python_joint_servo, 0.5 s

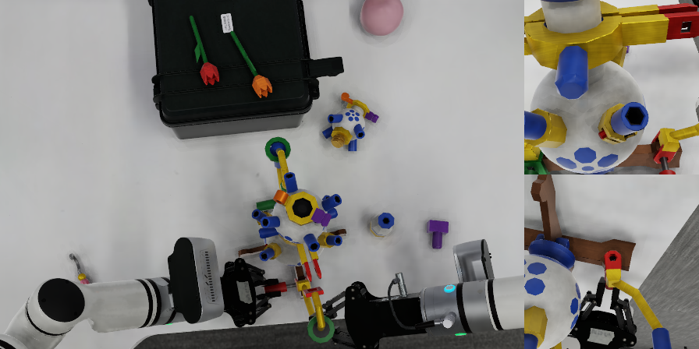R joints 6 105 -114 -59 104 70 45, 196 -51 121, -4 88 -48, -95 -18 -25, 14. L joints -21 -109 135 52 -110 -38 -252, 251 13 38, 11 -74 -66, -99 -14 -1, 13. Camera 160 27 977, 27 -1 -96, -5 -100 0
right.servo_j([0.102, 1.826, -1.991, -1.036, 1.821, 1.225, 0.785])
right.gripper.move(0.014)
left.servo_j([-0.373, -1.898, 2.353, 0.901, -1.919, -0.662, -4.399])
left.gripper.move(0.013)

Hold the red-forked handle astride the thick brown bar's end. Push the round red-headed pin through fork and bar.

right.gripper.move(0.000)
left.servo_j([-0.387, -1.918, 2.358, 0.889, -1.915, -0.651, -4.410])
left.gripper.move(0.000)
